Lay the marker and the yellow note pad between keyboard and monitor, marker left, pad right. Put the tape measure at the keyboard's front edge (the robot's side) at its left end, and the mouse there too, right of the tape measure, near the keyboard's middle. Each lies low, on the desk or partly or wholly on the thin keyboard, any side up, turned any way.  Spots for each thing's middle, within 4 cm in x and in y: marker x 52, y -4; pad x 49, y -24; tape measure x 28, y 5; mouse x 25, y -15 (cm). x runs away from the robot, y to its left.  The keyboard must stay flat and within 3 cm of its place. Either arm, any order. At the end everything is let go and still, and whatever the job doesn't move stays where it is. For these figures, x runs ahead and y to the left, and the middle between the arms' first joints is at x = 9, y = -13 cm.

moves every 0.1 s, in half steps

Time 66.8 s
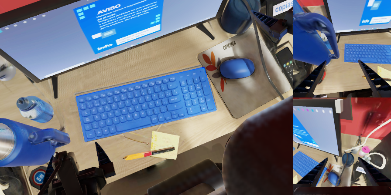C579 R570664342447559561576501565101e621649241 L461695260475559576595501531101e478627146

R485516481500492500460
R466532464500484500460
R446550436498476499460
R433558419498470499468e511478450
R424560405496468500480e518472449
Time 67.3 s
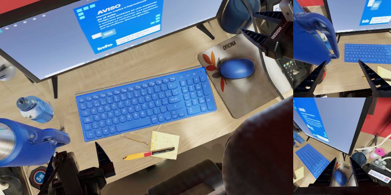C579 R558673329436558551562500578040e620647233 L461695260475559576595501531101e478627146

R424560399496468498493
R422552395498468499500
R420546395497468501500
R419546396497466501500e513486486
R422548400496466498500e516490499
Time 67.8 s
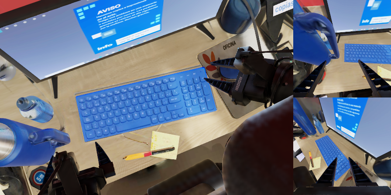C579 R538686303425559529536500593037e621644225 L461695260475559576595501531101e478627146

R424554399497466496500
R423552403498466499500
R422552404497468501500
R421550406500468500500
R419550405498466499500e485522531
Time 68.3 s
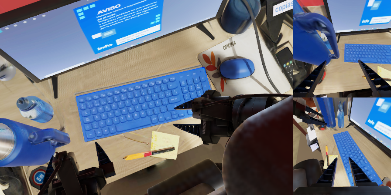C579 R518700279421561505507500600037e617646226 L461695260475559576595501531101e478627146

R419548405497466501500e483526540
R429546412500468500500
R433544419500470500500
R448530442500478500500
R466520461500486500500e489514532
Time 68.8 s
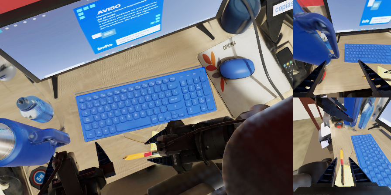C579 R503710259422561486483501599037e611652233 L461695260475559576595501531101e478627146

R483510481500494500500e501506525
R496506494
hold
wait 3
R503524504
R506548505
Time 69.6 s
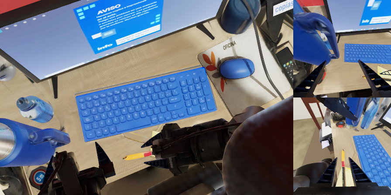C579 R501714258422561485481500598037e611653237 L461695260475559576595501531101e478627146

R507548503
R504534502e505504527
R500524500e505504527
R503524499
R500520500
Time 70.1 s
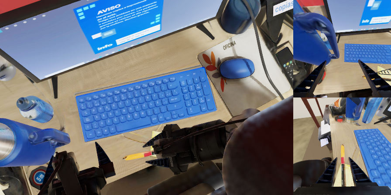C579 R502722259423561485481500598037e611654241 L461695260475559576595501531101e478627146

R500520500
R498510499
hold
hold
hold
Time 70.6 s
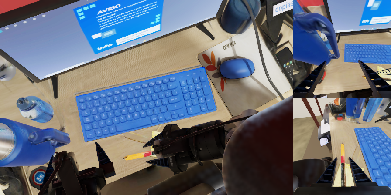C579 R502724259423562485481500598037e611654242 L461695260475559576595501531101e478627146

R498500499500498500463
R500500500500498500463
R501500498500500500478
R501500498500500500488
R500500500500500500489
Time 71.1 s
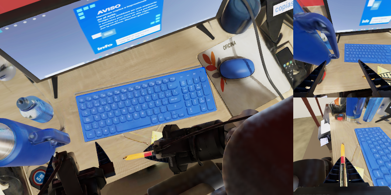C579 R502724259423562484481500598012e611654242 L461695260475559576595501531101e478627146

R500500500500500500489
R500482500
R500466500
R501460503
R501462503
R501478503
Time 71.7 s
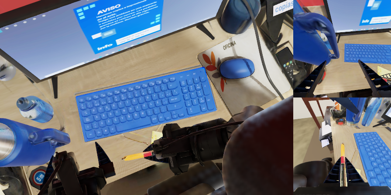C579 R502716258423561484480500598012e612653240 L461695260475559576595501531101e478627146

R502494501
hold
hold
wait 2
R485502526502504501490
R469502550504508502490
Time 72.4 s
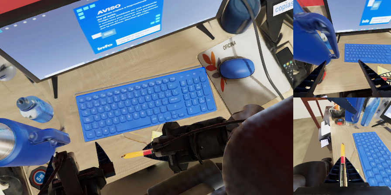C579 R501717261423562486482500598012e610654241 L461695260475559576595501531101e478627146

R448498579505514503490
R439500595505518503490
R431498606507520503490e443520554
R431500606507520503490e443516563
R432500605508516502490
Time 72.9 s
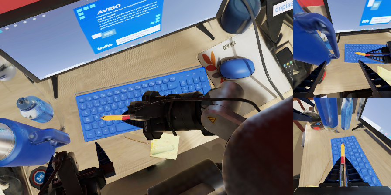C579 R486718286421561502498495600012e597658252 L461695260475559576595501531101e478627146

R430498604505518503490
R429496606507520503490
R431498602507518503490e436494567
R442504579505514504490e450490571
R452510561506508501490
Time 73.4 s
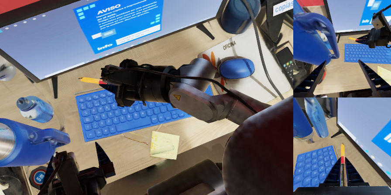C579 R471719309421558517514490599012e581658265 L461695260475559576595501531101e478627146

R469518527
R480518508
R493522501e499492535
R496518498e504492538
R499508502
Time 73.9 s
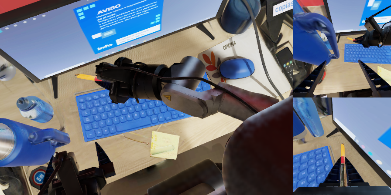C579 R467724312421558519516490598012e578656271 L461695260475559576595501531101e478627146

R498502499
hold
hold
R499490497500500500540
R500478496500500500540
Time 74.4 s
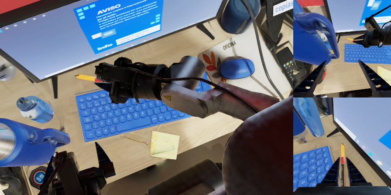C579 R468723312421559518515489598030e579657271 L461695260475559576595501531101e478627146

R513464482500500500540
R525456467499500502540e547510476
R551466445496500500529e571510468
R571478426495496497514
R582490413493496497500
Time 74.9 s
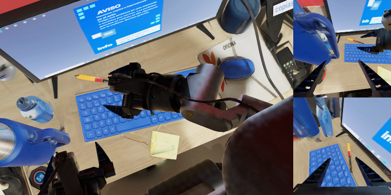C579 R478714300421559516514492599082e593658262 L461695260475559576595501531101e478627146

R586496415493498497500
R589500412491498496500
R588498409491498496500
R587496411491498496500
R587498411490498497500
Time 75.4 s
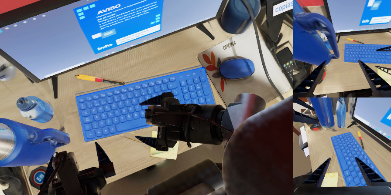C579 R500712278422562511512498599082e614653248 L461695260475559576595501531101e478627146

R580498421492498498500
R572498428493498497500
R552498447495498497500
R536498462
R516498481e511488481
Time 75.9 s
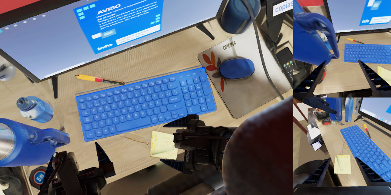C579 R514712265423564507510502599082e626645240 L461695260475559576595501531101e478627146

R504500491
hold
hold
hold
R504524502
R505550503498502499500
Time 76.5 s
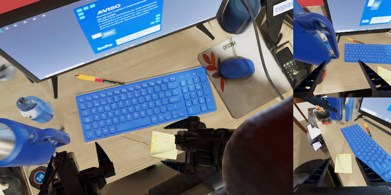C579 R515715265423564507511502599082e626645239 L461695260475559576595501531101e478627146

R505552503
R502536501
R497524501
R498518499
R498514499
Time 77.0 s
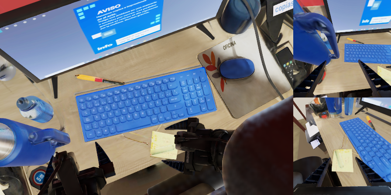C579 R515723265424564507511503599082e625647242 L461695260475559576595501531101e478627146

R498514499
R498508499
hold
R501504498
R501504498
R501504498
R503504499
R503502499
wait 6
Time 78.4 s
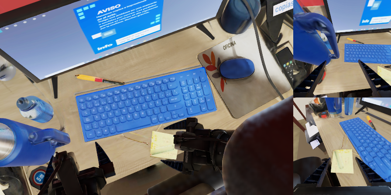C579 R515724265423564507511502599082e624647242 L461695260475559576595501531101e478627146

R503502499500500500460
R503502499500500500460
R501502498500500500460
R501502498500500500460
R501502498500500500460
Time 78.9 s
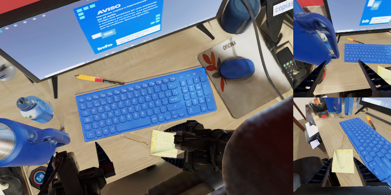C579 R515724265423564507511502599067e624647242 L461695260475559576595501531101e478627146

R501502498500500500460
R501484498
R501466498
R496454503
R492452507
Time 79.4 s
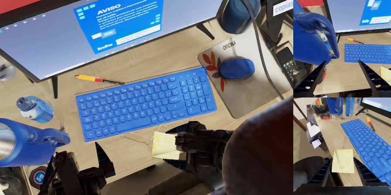C579 R516719264424565506511503599067e626646240 L461695260475559576595501531101e478627146

R495470506
R494484508
R495492506
R493490505
R492490507
R492490507
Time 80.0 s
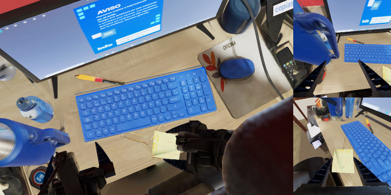C579 R516717264424565506511503599067e626645239 L461695260475559576595501531101e478627146

R495494506
R496494505
R496496503
R497498501
hold
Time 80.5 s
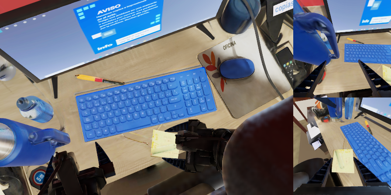C579 R515716265424564507511502599067e626645240 L461695260475559576595501531101e478627146

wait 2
R502502528500506500490
R503502557500512500490
R505502591501520498490
R506504607501524498490
R507502619503526499490
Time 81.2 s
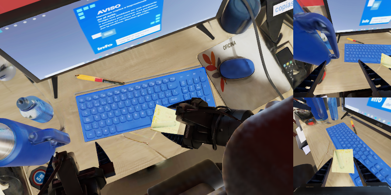C579 R516717284426565519526502596067e623648242 L461695260475559576595501531101e478627146

R507504623503528499490
R505502622502528501490
R505504622502526501490
R507504623503526499490
R506502625503528499490e448526526
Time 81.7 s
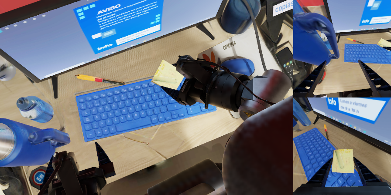C579 R518718315433564537549500587067e614654248 L461695260475559576595501531101e478627146

R502504606500524500490
R499508589500520500490
R494518553500510500490
R489528523
R493528505
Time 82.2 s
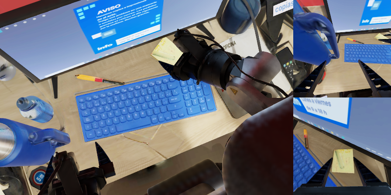C579 R518722331438564545559500581067e605657254 L461695260475559576595501531101e478627146

R495520497
R497510496
R497504496
R499504497
R499504497
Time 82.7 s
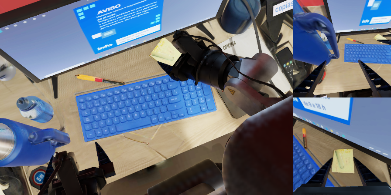C579 R517724331438564545559500581067e604657255 L461695260475559576595501531101e478627146

R500502496
R502502496
R502502496
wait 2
R501500498500500500517
R501498498500500500517
R516472490500500500515
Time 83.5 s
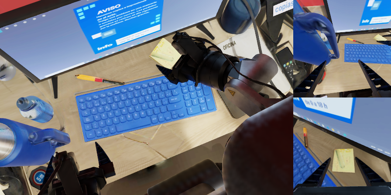C579 R517723330437565544558501581082e606657255 L461695260475559576595501531101e478627146

R530446484
R553448483499488484500
R565464480494476466500
R570468489494470457500
R566472492492466456500
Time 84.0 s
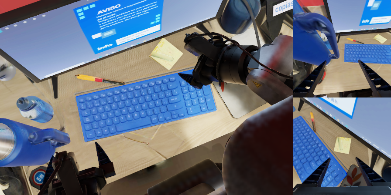C579 R533716322450582528542495591083e616652260 L461695260475559576595501531101e478627146

R566476492492464456500e532464595
R565478494494464457500
R566478492493464454500
R564478491493464454500
R562478492492464456500e498448597
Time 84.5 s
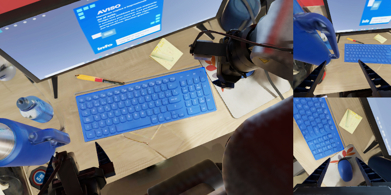C579 R552712317483598507508494600083e620643282 L461695260475559576595501531101e478627146

R564480491490464455500e501408627
R558482499495468460500
R548482506498474468500
R521490503501486485500
R504494511504496497500
